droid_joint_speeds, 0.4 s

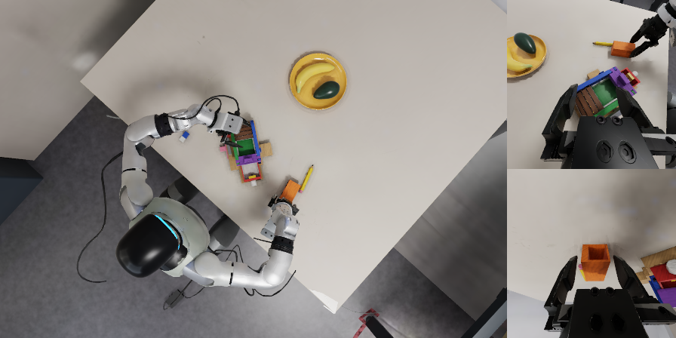R joints -60 -61 67 8 -68 -59 29, 298 -182 26, 25 7 -97, -27 96 0, 61. L joints -53 58 -45 6 -49 32 -44, 352 63 129, 32 -75 -57, -92 -38 -2, 64. Camera 266 -65 1327, 3 3 -100, 71 -70 0

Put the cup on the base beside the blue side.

[-0.05, -0.04, -0.02, -0.02, 0.05, -0.05, 0.00, 0.96, -0.17, -0.07, -0.11, 0.19, 0.15, -0.02, -0.27, 0.23]
